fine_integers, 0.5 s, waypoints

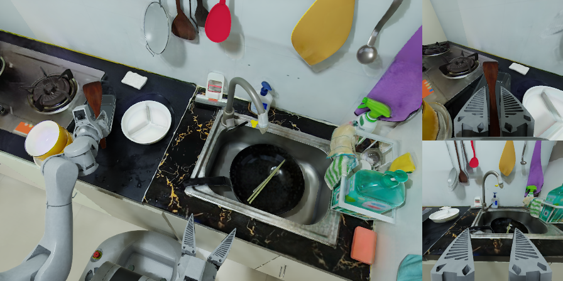R 346 -250 302, 94 2 -34, 2 -100 -1, 119. L 595 307 244, 67 48 -57, 58 -82 -1, 39. Camera 184 -309 1157, 44 16 -88, 34 -94 -1
34642,-24984,30162,-25495,-184,-17983,11918,59505,30735,24424,-24401,-7733,-12672,3876

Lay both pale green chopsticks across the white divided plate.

34642,-24984,30162,-25495,-184,-17983,11918,59498,30688,26534,-24237,-7553,-13108,4018
